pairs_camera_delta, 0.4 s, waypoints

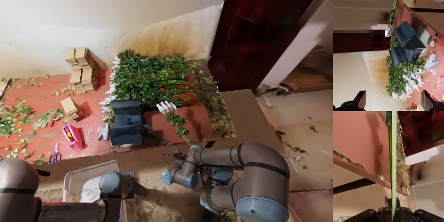R 211 278 1015, 68 -27 68, 52 -48 -71, 7. L -753 240 711, 62 -53 57, -18 62 77, 88. Camera 1103, -2 -53 -85

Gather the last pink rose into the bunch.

R: position x=-70 y=-67 z=-98 rotation rx=-1.4 ry=-28.5 rz=-5.6 grip=-7 | L: position x=+0 y=+0 z=+0
